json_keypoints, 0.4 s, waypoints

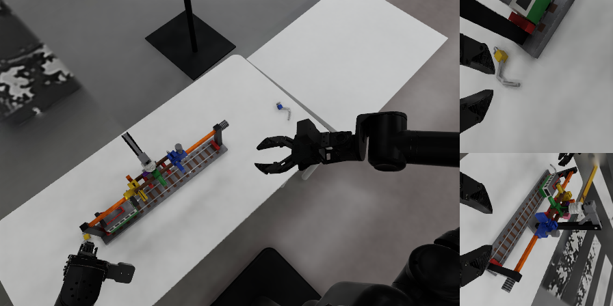R 414 -277 268, 65 50 -57, 61 -80 -1, 46. L 610 315 66, 46 18 -87, -50 86 -9, 21. Camera 242 6 1053, 28 -27 -92, -69 -72 0
{"right": {"points": [335.7, -337.1, 335.8, 394.1, -250.5, 268.2, 433.8, -302.6, 267.4]}, "left": {"points": [554.8, 293.3, 170.2, 599.4, 332.1, 63.8, 619.8, 297.0, 67.3]}}

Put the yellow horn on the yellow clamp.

{"right": {"points": [335.4, -337.2, 335.3, 393.8, -250.5, 267.9, 433.6, -302.7, 267.2]}, "left": {"points": [570.3, 301.9, 117.3, 613.8, 340.6, 10.3, 635.1, 305.0, 14.1]}}
